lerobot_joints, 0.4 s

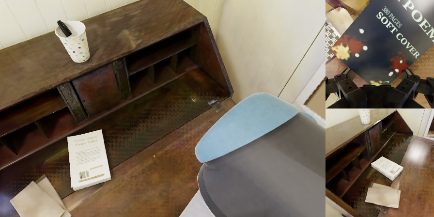R joints -261 -64 118 -145 -82 135, 247 -485 -22, 13 1 -99, 58 81 8, 84. Camera 144 0 782, 49 -32 -81, -54 -84 0
{"j1.pos": -260.9, "j2.pos": -64.1, "j3.pos": 118.4, "j4.pos": -145.0, "j5.pos": -82.3, "j6.pos": 135.2, "grip.pos": 99}

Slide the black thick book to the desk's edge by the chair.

{"j1.pos": -262.3, "j2.pos": -65.4, "j3.pos": 119.9, "j4.pos": -145.2, "j5.pos": -82.3, "j6.pos": 133.9, "grip.pos": 99}
